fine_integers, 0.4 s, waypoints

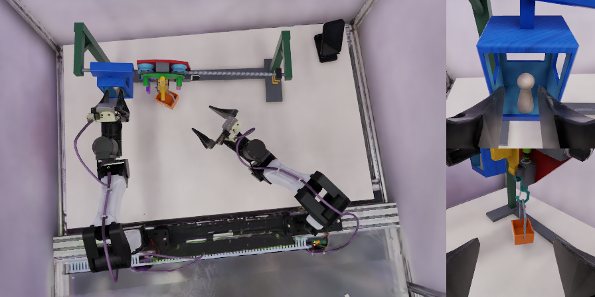R 357 41 234, 66 73 18, 75 -67 0, 86. L 453 306 280, 99 -5 14, -5 -100 0, 36. Camera 40 21 1391, 19 -3 -98, -10 -99 1
35717,4088,23391,-15429,-6939,-18497,8612,45270,30553,28004,20370,-515,23352,3584

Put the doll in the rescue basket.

35717,4088,23391,-15429,-6940,-18497,8600,46828,29948,28108,20167,-675,23490,3566
